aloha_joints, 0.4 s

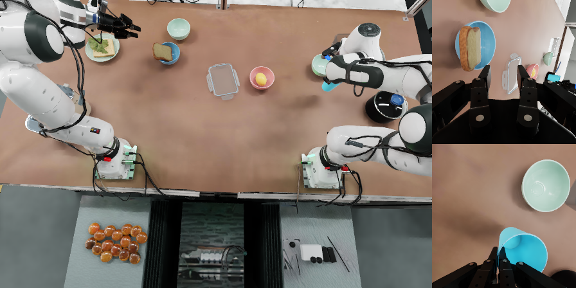R joints -1 -26 5 -163 -8 140 -25, 363 -527 172, 7 -12 -99, 56 -81 14, 6. L joints -12 7 21 -129 -69 117 37, 556 430 232, 22 -78 -59, 16 -56 81, 39. Camera -260 12 1116, 28 0 -96, 4 -100 1
[-0.209, 0.122, 0.360, -2.257, -1.204, 2.048, 0.644, 0.44, -0.022, -0.460, 0.081, -2.845, -0.145, 2.450, -0.436, 0.06]

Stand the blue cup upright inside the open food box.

[-0.209, 0.122, 0.360, -2.257, -1.204, 2.048, 0.644, 0.43, -0.009, -0.471, 0.070, -2.840, -0.123, 2.435, -0.457, 0.00]
